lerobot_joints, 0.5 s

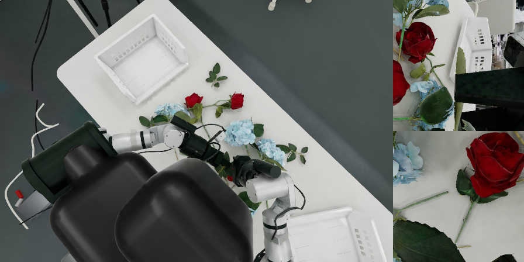R joints -36 -38 32 -116 -52 88 9, 274 -74 192, 0 35 -94, -70 -67 -25, 59. L joints -7 22 -27 -106 77 38 81, 256 -37 196, 32 -88 -33, 0 -35 94, 18. Camera 153 20 1056, 13 13 -98, 72 -69 0
{"right_j1.pos": -36.4, "right_j2.pos": -37.9, "right_j3.pos": 31.9, "right_j4.pos": -116.1, "right_j5.pos": -51.8, "right_j6.pos": 87.7, "right_j7.pos": 9.4, "right_grip.pos": 68, "left_j1.pos": -7.4, "left_j2.pos": 21.9, "left_j3.pos": -26.7, "left_j4.pos": -106.3, "left_j5.pos": 77.4, "left_j6.pos": 38.3, "left_j7.pos": 81.1, "left_grip.pos": 21}

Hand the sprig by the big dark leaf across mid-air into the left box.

{"right_j1.pos": -36.4, "right_j2.pos": -37.9, "right_j3.pos": 31.9, "right_j4.pos": -116.1, "right_j5.pos": -51.7, "right_j6.pos": 87.7, "right_j7.pos": 9.4, "right_grip.pos": 22, "left_j1.pos": -7.4, "left_j2.pos": 21.7, "left_j3.pos": -26.8, "left_j4.pos": -106.3, "left_j5.pos": 77.9, "left_j6.pos": 38.1, "left_j7.pos": 81.7, "left_grip.pos": 0}
